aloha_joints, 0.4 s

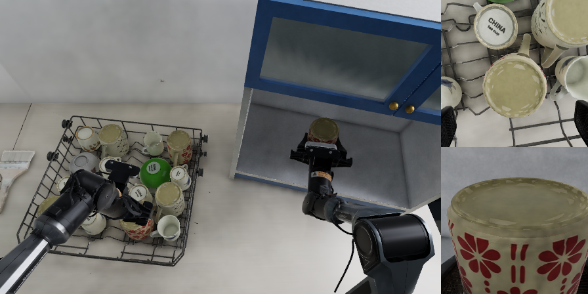R joints 4 105 -34 25 -61 -20, 440 -356 188, 95 -31 -10, -29 -94 16, 81. L joints -24 84 -59 1 63 -8, 256 190 174, 16 -3 -99, -30 -95 -2, 99. Camera 11 -2 871, 52 -7 -85, -6 -100 4
[-0.419, 1.461, -1.025, 0.023, 1.094, -0.137, 1.00, 0.078, 1.829, -0.592, 0.444, -1.060, -0.354, 0.81]

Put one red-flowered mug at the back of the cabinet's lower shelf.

[-0.405, 1.486, -1.011, 0.012, 1.100, -0.140, 1.00, -0.077, 1.893, -0.698, 0.445, -1.063, -0.310, 0.64]
